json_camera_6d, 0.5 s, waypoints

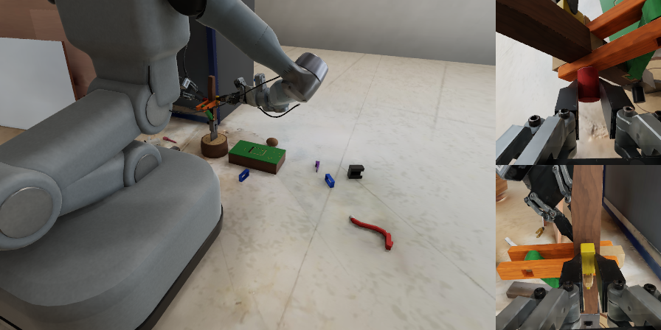R -128 -293 1286, -86 -9 51, 48 -49 73, 12. L -193 -295 1325, 83 42 37, -39 91 -16, 18. Camera 755, 0 -83 -56
{"right": {"position": [-0.128, -0.293, 1.286], "rotation": [-0.186, -0.868, -0.460, 0.481, -0.488, 0.728], "gripper": 0.012}, "left": {"position": [-0.193, -0.295, 1.325], "rotation": [0.407, 0.012, -0.913, -0.388, 0.907, -0.161], "gripper": 0.018}}

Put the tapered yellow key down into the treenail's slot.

{"right": {"position": [-0.128, -0.292, 1.287], "rotation": [-0.182, -0.866, -0.465, 0.481, -0.491, 0.727], "gripper": 0.028}, "left": {"position": [-0.193, -0.296, 1.326], "rotation": [0.407, 0.012, -0.913, -0.388, 0.907, -0.161], "gripper": 0.033}}
